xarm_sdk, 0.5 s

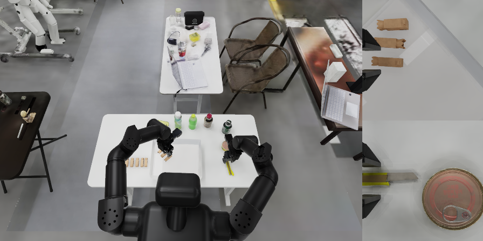R 458 -324 24, 0 0 -100, 19 -98 0, 41. L 471 94 81, 1 0 -100, -63 -77 0, 30. Camera -91 -18 1378, 54 2 -84, 4 -100 0
right.set_servo_cartesian([458.0, -324.1, 23.8, -179.8, -0.2, 10.7])
right.set_gripper_position(328)
left.set_servo_cartesian([470.8, 94.3, 80.9, -179.9, -0.4, -39.2])
left.set_gripper_position(236)

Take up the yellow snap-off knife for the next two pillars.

right.set_servo_cartesian([457.9, -324.2, 23.7, -179.8, -0.2, 10.6])
right.set_gripper_position(334)
left.set_servo_cartesian([470.7, 90.3, 66.2, -180.1, -0.3, -42.9])
left.set_gripper_position(235)
